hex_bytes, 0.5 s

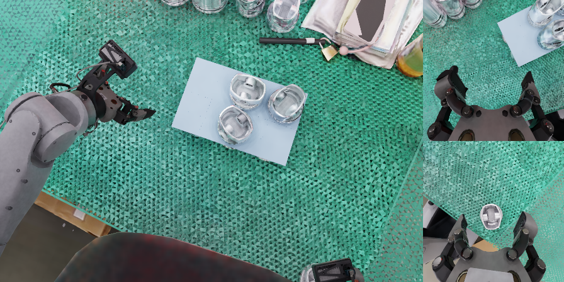R 237 976 -102, -11 82 56, 98 -1 20, 107. L -167 923 283, 47 74 48, 72 0 -70, 120. Camera 1075, 0 98 19, 100 0 0

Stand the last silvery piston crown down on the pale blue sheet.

6C37F87747FC7E18261AA800800800800800800000
